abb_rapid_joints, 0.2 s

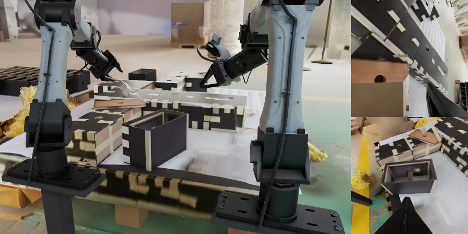R joints 13 99 68 -24 -51 -39, 368 -15 263, 18 83 -52, 94 -30 -14, 0. L joints 23 124 96 -12 29 -36, 566 385 239, 80 -18 -56, 35 -62 70, 45. Camera -474 -203 430, 91 30 -30, 31 -95 0
T_ROB_R: MoveAbsJ [12.7,99.3,68.0,-24.0,-50.7,-38.6], vmax, fine, tool0;
T_ROB_R: g_MoveTo 0.0;
T_ROB_L: MoveAbsJ [23.4,124.3,95.8,-11.9,29.1,-35.6], vmax, fine, tool0;
T_ROB_L: g_MoveTo 45.1;

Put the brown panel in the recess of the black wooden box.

T_ROB_L: MoveAbsJ [22.6,126.5,97.0,-11.3,27.7,-36.8], vmax, fine, tool0;
T_ROB_L: g_MoveTo 44.9;
